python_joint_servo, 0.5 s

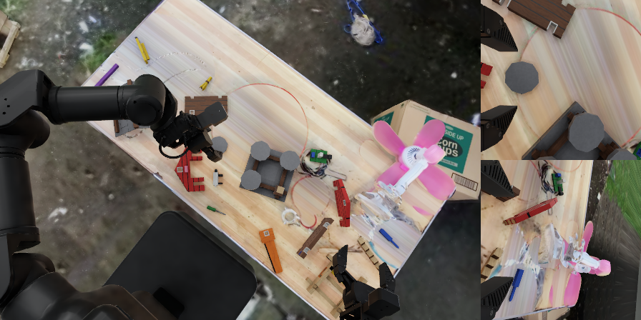R joints 5 -14 -21 -138 12 75 48, 473 -354 131, 76 19 -61, 23 -97 -2, 108. L joints -87 57 -94 -102 125 58 42, 459 195 78, 22 -11 -97, -42 -91 0, 78. Camera 342 -12 985, 14 11 -98, 62 -78 0
right.servo_j([0.088, -0.242, -0.373, -2.408, 0.201, 1.308, 0.841])
right.gripper.move(0.108)
left.servo_j([-1.522, 0.994, -1.641, -1.772, 2.187, 1.013, 0.742])
left.gripper.move(0.078)

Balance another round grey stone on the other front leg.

left.servo_j([-1.496, 0.979, -1.647, -1.747, 2.143, 0.997, 0.708])
